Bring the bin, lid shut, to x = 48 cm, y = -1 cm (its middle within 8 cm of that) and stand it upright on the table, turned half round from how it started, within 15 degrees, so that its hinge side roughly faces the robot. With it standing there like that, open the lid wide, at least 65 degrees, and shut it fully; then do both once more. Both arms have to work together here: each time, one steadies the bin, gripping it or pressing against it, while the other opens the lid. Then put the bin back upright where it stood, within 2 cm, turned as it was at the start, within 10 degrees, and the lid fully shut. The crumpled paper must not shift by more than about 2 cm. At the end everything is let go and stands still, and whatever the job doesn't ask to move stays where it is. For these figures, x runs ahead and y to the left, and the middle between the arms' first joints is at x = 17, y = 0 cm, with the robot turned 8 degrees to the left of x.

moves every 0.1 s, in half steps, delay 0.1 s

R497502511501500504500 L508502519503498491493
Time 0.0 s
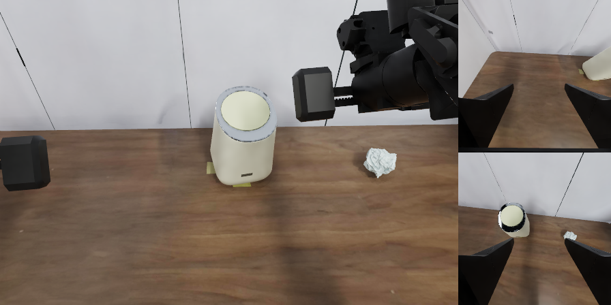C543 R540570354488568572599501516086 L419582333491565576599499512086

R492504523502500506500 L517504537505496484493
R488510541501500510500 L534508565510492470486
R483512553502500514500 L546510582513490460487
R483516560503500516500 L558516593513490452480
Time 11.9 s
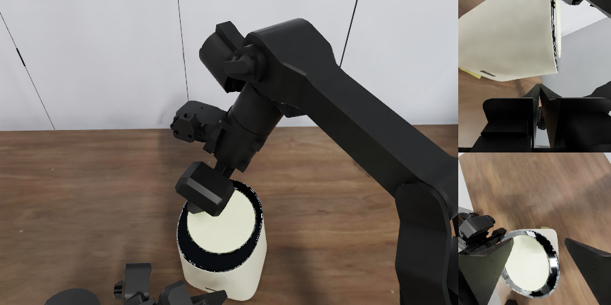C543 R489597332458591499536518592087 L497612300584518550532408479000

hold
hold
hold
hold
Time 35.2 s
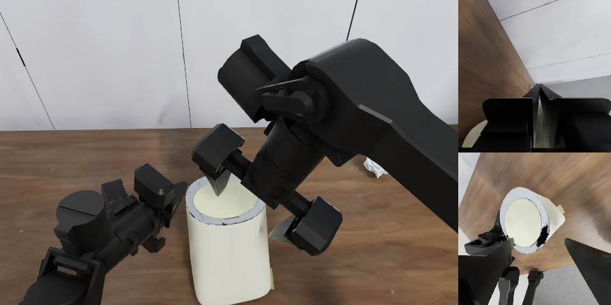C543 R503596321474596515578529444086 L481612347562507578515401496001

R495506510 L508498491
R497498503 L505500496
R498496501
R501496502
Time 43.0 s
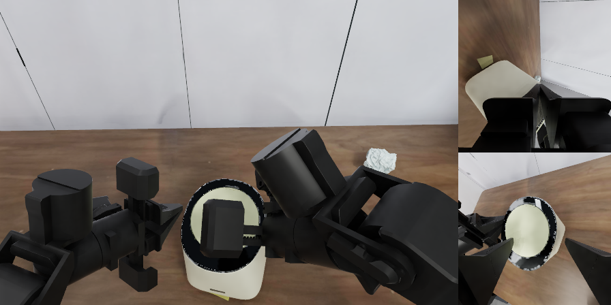C543 R505600318461575554592536517087 L480606331561538569507410544000

hold
R496504501 L504500499499500498500
R492512500498500499500 L507498496496500495500
R492512500 L507500496496500495500
R494510502 L507498496
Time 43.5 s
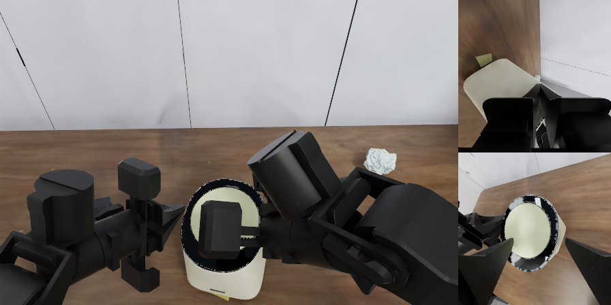C543 R504601318461576553592536517087 L481605331562538568505411545000

R491508499 L512500490497502497500
R486506496498500501500 L513500488
R485504498 L514502492498502499500
R487502504 L515504495
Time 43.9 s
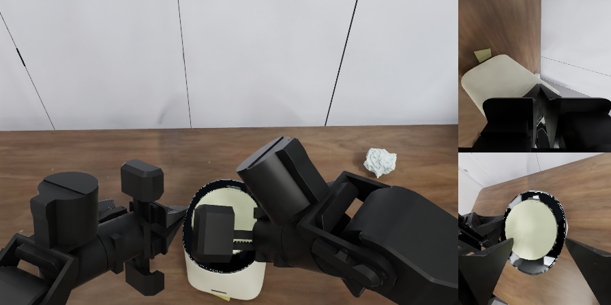C543 R503602318462576553592535515087 L482605330562538569504411545000

R490498503 L511496497
R494492500 L509492495
R493482498 L508482493499506498500
R494472500 L508474493499506498500
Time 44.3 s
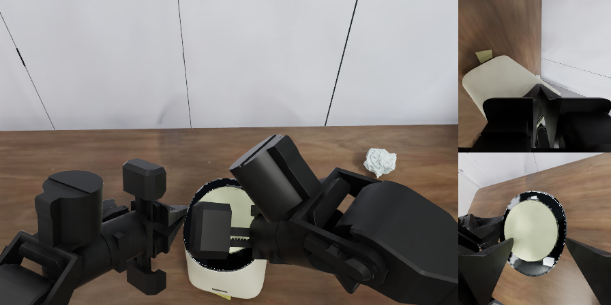C543 R503602319464577553593534514087 L482604330561539569504411546000

R494478500 L507478496
R494490500 L509490495
R493496498 L509496495
R494496500 L508498493
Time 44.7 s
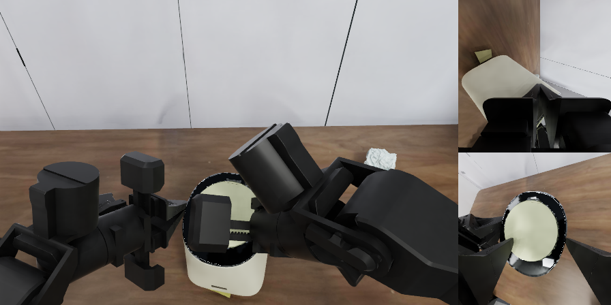C543 R503600319464577553593534514087 L482602330561539569504412547000

R494496500 L508498493
R493496498 L507498496
R493496498 L507496496
R494496500 L508496493
R496496499 L508496493
R496496499 L508498493
R493496498 L508498493
R494496500 L509496495
R492492515 L514490504501502498500
R490486530501498504500 L518486518
R496488547502498506500 L518488530501502496500
R498490555502500506500 L518490538501502496500
R503490570504500507500 L519494549501502496500
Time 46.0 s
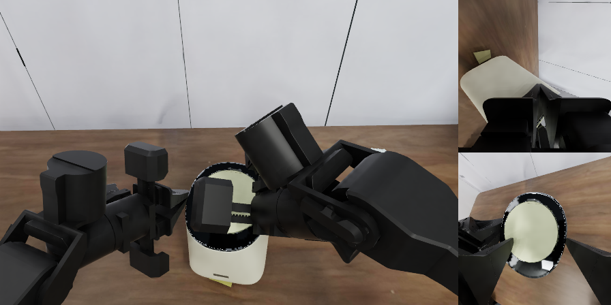C543 R504599327464577553593535512087 L483601338559539571502411546000

R505490578504500507500 L521494556501500496500
R505490584505500509500 L523494562500500494500
R503490585504500507500 L527494561500500494500
R503490585502498508500 L526492563500498494500
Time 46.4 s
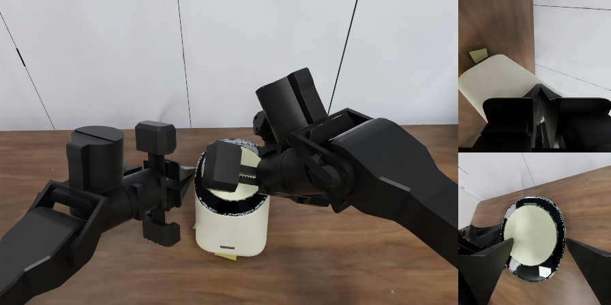C543 R506598344463574556592539510087 L485601351557537573498411546000

R500488584502496508500 L527490563500498494500
R501488585505496509500 L527490563500498494500
R500488584504496507500 L527492563501496496500
R498490582502494508500 L529492562501496496500
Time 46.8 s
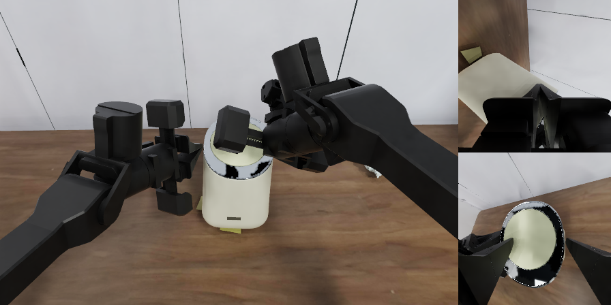C543 R509598360461572557591541510087 L486601364554536576494411546000

R498488582502494508500 L529490562502496493500
R496488583504496507500 L531492562502496493500
R496488583504496507500 L534492563501494491500
R492488571504494507500 L531490555502496493500
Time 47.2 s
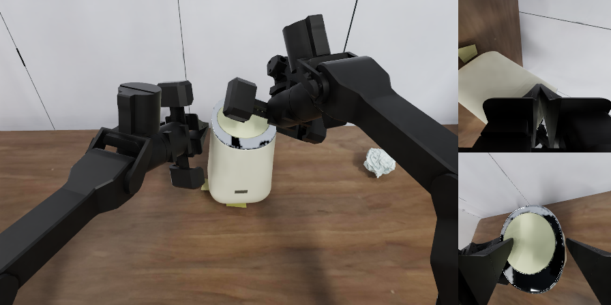C543 R511597377459570558589544510087 L489601379548534581488411544000

R491490561502494508500 L530492545502498493500
R488490541502494506500 L526494532501500496500
R486492529502494506500 L527498521501500496500
R485494511501494504500 L525498505
